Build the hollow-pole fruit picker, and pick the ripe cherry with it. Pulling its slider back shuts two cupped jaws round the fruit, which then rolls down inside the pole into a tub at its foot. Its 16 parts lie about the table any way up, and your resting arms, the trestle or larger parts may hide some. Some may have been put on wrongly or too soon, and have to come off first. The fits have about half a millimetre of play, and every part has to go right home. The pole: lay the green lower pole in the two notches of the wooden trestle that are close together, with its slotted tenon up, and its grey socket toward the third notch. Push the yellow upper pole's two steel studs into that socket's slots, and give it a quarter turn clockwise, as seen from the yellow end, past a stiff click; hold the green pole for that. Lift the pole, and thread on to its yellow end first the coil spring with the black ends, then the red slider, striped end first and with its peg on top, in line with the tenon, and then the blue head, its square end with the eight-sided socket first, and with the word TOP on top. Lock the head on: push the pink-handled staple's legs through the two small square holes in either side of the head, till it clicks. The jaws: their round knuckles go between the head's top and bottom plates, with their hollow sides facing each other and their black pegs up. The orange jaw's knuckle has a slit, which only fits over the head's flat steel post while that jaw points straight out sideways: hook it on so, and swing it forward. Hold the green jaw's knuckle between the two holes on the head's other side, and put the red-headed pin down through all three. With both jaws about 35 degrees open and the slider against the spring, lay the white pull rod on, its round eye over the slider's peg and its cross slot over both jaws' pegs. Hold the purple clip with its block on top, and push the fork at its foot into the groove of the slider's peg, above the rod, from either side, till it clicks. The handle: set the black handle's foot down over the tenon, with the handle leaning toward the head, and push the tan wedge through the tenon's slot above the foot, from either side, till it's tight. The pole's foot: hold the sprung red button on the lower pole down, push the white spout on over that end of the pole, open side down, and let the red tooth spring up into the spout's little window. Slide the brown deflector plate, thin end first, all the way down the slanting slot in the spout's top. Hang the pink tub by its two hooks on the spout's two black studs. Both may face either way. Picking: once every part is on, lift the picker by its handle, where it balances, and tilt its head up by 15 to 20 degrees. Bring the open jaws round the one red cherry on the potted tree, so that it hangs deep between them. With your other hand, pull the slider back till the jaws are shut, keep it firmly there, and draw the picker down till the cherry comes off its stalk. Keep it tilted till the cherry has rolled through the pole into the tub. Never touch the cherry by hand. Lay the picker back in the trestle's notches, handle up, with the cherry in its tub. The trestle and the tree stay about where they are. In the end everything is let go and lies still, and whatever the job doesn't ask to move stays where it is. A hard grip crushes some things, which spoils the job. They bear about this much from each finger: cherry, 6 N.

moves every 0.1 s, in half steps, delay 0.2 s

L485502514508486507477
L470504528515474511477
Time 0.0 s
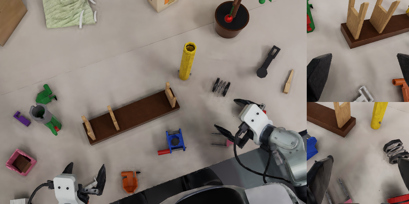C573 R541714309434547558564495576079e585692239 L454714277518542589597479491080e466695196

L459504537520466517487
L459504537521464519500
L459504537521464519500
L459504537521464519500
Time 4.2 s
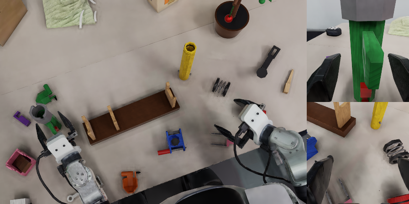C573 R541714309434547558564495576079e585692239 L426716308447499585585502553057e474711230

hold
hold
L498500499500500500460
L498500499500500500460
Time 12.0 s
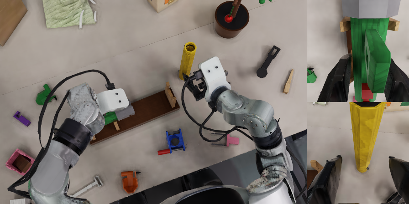C573 R522706336461550577589501545057e567699276 L462713304502600500537499407030e449658263

L500508500
L500504500
L501504498
L501504498
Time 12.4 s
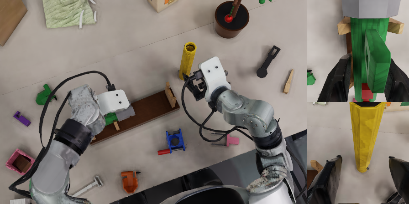C573 R522706336461550577589501545057e567699276 L462714304502600499537499407030e449658263

L501504498
hold
hold
hold
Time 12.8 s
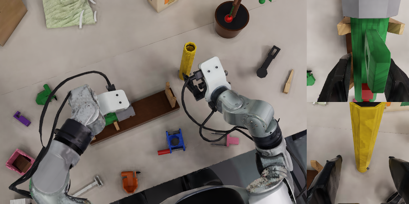C573 R522706336461550577589501545057e567699276 L462715304502600499537499407030e449659263

hold
R491508514
R485516527502502501500
R485520533
R488518530
R488514523
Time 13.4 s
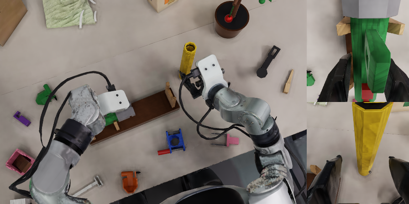C573 R519707339461550577590502544057e566699277 L462715304502600499537498407030e449659263

R491512520
R493510517
R493508515
R493506515
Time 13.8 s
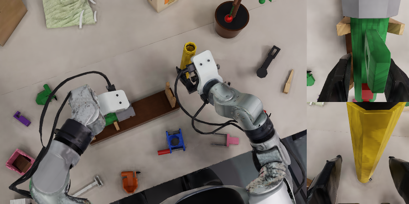C573 R518710343461550577590502544057e565698278 L462715304502600499537498407030e449659263

R493506515
R494504511
R498502508
R499498504
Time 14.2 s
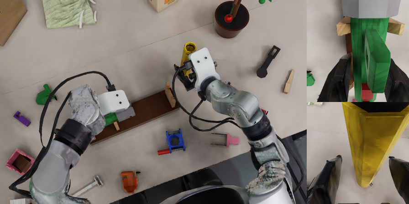C573 R517711345461550577590502544057e564698279 L462715304502600499537498407030e449659263

R499496502
R499496502
R499496502
R499496502
hold
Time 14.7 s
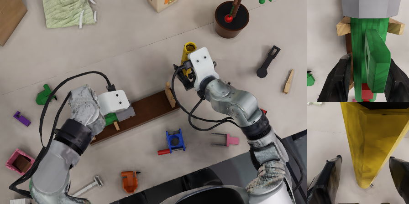C573 R517712345461550577590502544057e564698280 L462715304502600499537498407030e449659263

hold
R500498500500500500460
R500500500500500500460
R500500500500500500460
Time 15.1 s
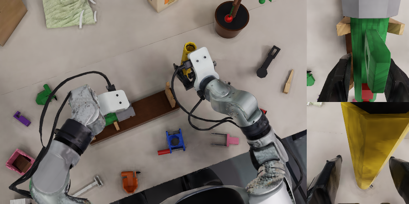C573 R516711345461550578590501544043e563698280 L462715304502600499537498407030e449659263

R500502500500500500471
R500502500500500500471
R500502500500500500472
hold
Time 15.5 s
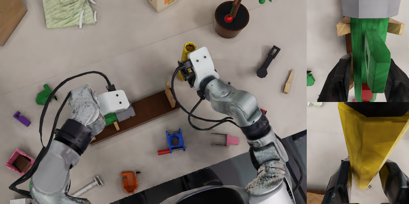C573 R516711345461550578590501544030e563698280 L462715304502600499537498407030e449658263

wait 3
L498454499503500503490
L494408498505500504490
L484408491519502506490
L475438481532504510490
L473466474538508512490
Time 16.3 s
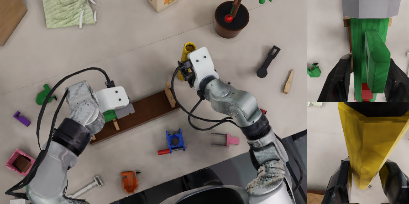C573 R516711345461550578590501544030e563698280 L461703304500600505537504407030e447653259

L479468481542512514490
L480470485544514512490
L478474482544512514490
L478472482546512515490
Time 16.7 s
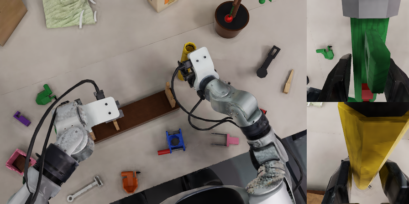C573 R516711345461550578590501544030e563698280 L454698299493596528533528410030e441650246

L480472485546514515490
L480472485544514514490
L482470486544516514490
L494480494529512509490
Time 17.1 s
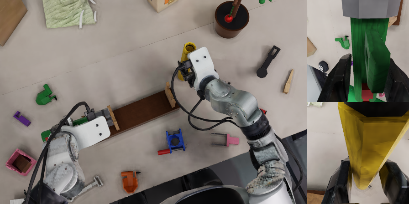C573 R516711345461550578590501544030e563698280 L448693295487584552526554420030e438650231

L504490501513510504490
L508498507504506501490
hold
hold
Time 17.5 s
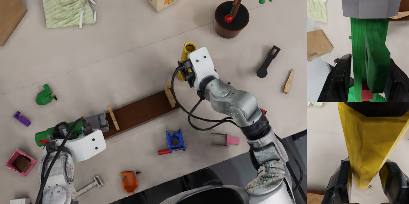C573 R516711345461550578590501544030e563698280 L448691294488577563519564426030e439650223

hold
Le498510499
Le491534501
L499496502e485560506
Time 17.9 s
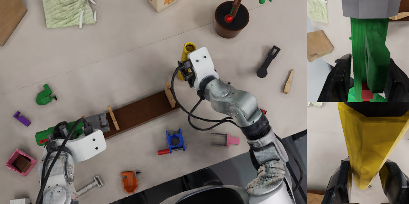C573 R516711345461550578590501544030e563698280 L448691293487577563519564426030e439652223

L502470513512502502490e482582511
L495434530527500507490e487586513
L485444520521496507490e495582515
L484468505510494508490e502576520
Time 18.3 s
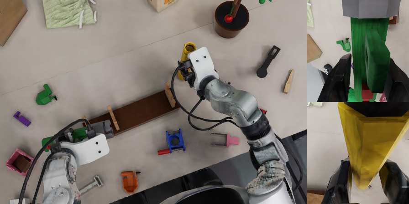C573 R516711345461550578590501544030e563698280 L450695293491579560520561423030e437662225

L485490495503494505490e505570516
L482496490501492504490
L490498492
L496502494
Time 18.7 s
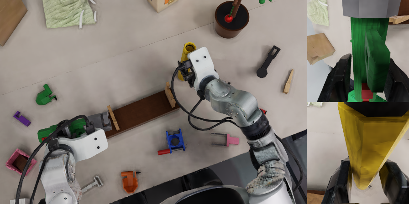C573 R516711345461550578590501544030e563698280 L448690295488575565518566427030e437673228

L499506496
L501506498
L501502498
hold
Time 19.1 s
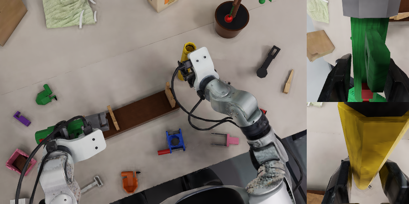C573 R516711345461550578590501544030e563698280 L447691294487576564520565427030e437674228

hold
hold
L490492492516504503490
L478482484531506508490
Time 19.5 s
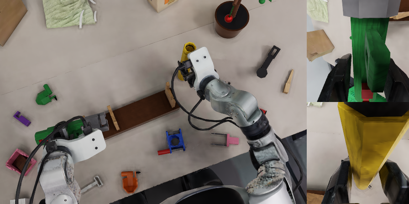C573 R516711345461550578590501544030e563698280 L447691294487576564520565427030e438676226

L473468481542510512490
L475446488551512517490
L473444485552512521490
L470448482550510522490
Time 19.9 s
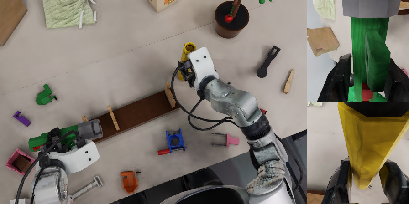C573 R516711345461550578590501544030e563698280 L443690290487563577517578439030e442683216

L471454480548510520490
L473460481546512519490
L485474487529510514490
L499486496513508506490
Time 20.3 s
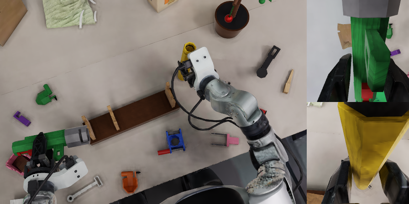C573 R516711345461550578590501544030e563698280 L436683286484535592506594465030e450691208

L508494501
L508500501
L508500501
L508502501
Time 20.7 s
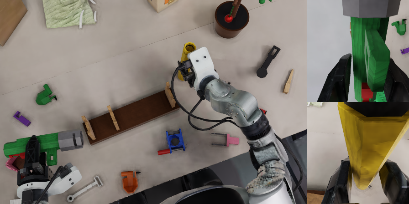C573 R516711345461550578590501544030e563698280 L435681285484530594501595470030e452692206

L508502501
L506500502
L504500501
hold
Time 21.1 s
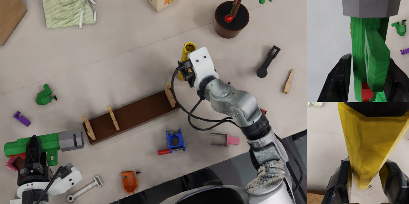C573 R516711345461550578590501544030e563698280 L435681285486529594502596471030e452692206

hold
hold
R499468496511496499490
R498438493522494497490
R495430488537488497490
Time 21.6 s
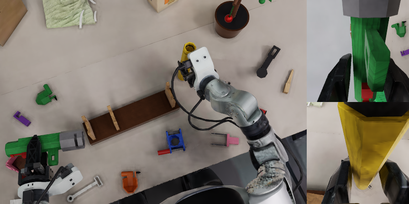C573 R517711345461550578590501544030e564698279 L436681286486529595502596470030e452692206

R494438487544486500490
R492448487549484499490
R487448487551484500490
R487448487551484500490
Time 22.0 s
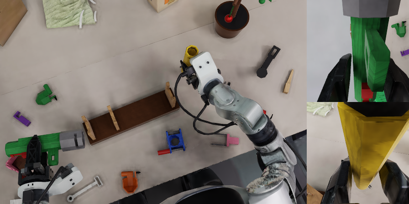C573 R517703343457534584586488549030e569698276 L436681286486529595502596470030e452692206

R488450486552484500490
R490452484552484500490
R490454484553484498490
R492456485551484498490
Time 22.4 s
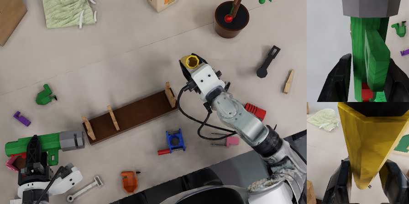C573 R516697340450511586582473551030e574698271 L436681286486530595502596470030e452692206

R491458482549482497490
R492460479549482497490
R490462478550482495490
R491464476548482495490
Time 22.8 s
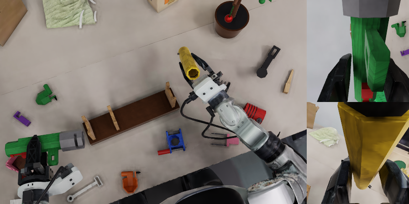C573 R515691337442488581576457548030e576698268 L436681286486530595502596470030e452692206

R491468476547482492490
R490468474547480492490
R488468473547480492490
R486468470547480492490
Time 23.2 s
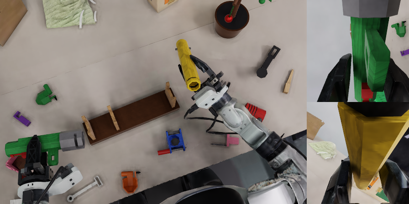C573 R513687334433471568569441542030e577697268 L436681286486530595502596470030e452692206

R487470468545480491490
R487472468544480489490
R487474468544478489490
R485474468542478488490
